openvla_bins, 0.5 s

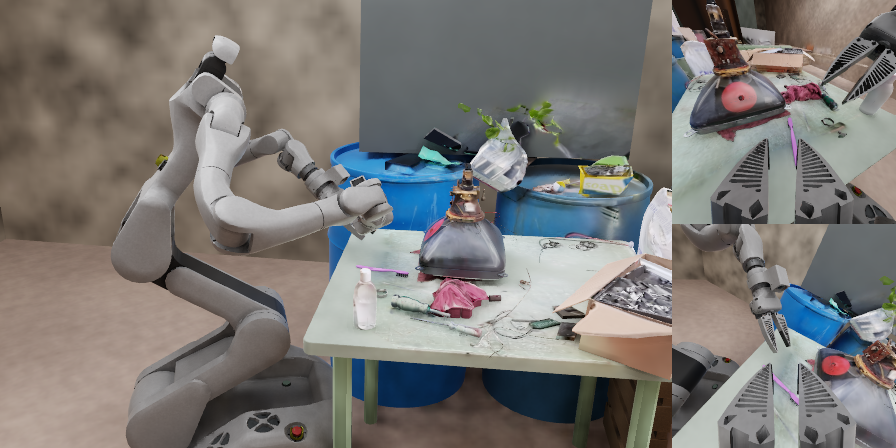R 98 6 1900, 5 19 98, 91 -40 3, 45. L 88 23 2049, 67 71 -24, -57 27 -78, 50. Base. Camera 827, 0 -94 -34

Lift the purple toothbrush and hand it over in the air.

128 128 128 128 128 128 96 92 154 124 137 112 135 111 128 128 128
